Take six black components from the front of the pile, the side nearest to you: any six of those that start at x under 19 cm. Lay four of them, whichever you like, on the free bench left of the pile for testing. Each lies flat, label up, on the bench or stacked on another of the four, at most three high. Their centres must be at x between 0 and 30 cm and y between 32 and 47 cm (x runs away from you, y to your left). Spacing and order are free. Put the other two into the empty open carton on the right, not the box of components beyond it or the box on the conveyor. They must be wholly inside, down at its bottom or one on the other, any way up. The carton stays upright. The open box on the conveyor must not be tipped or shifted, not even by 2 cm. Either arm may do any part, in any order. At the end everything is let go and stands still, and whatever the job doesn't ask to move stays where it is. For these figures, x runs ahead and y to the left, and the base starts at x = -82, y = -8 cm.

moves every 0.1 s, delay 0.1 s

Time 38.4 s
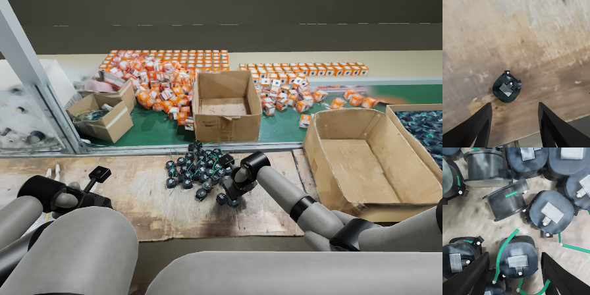C546 R514676362480594528583501556036e563601284 L413663336511594533595500468043e416578246

R500498503500500500473
R501498503501500500484
R501498502501500499484
R501498502501500499484
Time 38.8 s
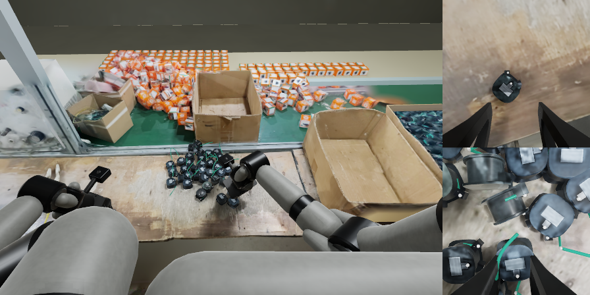C546 R514676362480594528583501556026e562601285 L413663336511594533595500468043e416578246

R501494501
R500489501
R501483502
R502481500
R502477500
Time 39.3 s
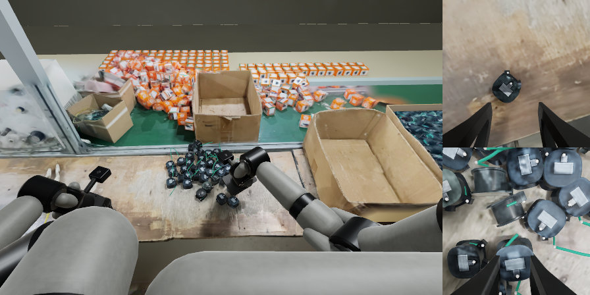C546 R514671363480594529583501556026e563600285 L413663336511594533595500468044e416578246

R501474500
R502483500
R502494500
R503501498
